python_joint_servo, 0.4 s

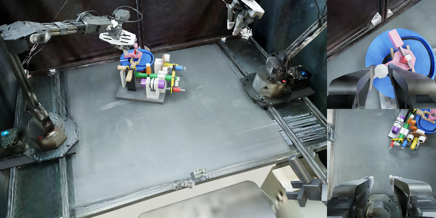R joints -8 -34 9 3 93 -6, 16 -238 353, 0 37 -93, 100 0 0, 28. L joints 34 3 17 19 39 -33, 291 105 159, 46 -33 -82, -58 -81 1, 18. Camera -712 228 864, 64 -19 -74, -29 -96 0
right.servo_j([-0.134, -0.597, 0.150, 0.054, 1.627, -0.106])
right.gripper.move(0.028)
left.servo_j([0.587, 0.047, 0.300, 0.340, 0.672, -0.582])
left.gripper.move(0.018)

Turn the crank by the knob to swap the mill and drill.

left.servo_j([0.608, 0.085, 0.250, 0.326, 0.675, -0.553])
left.gripper.move(0.000)
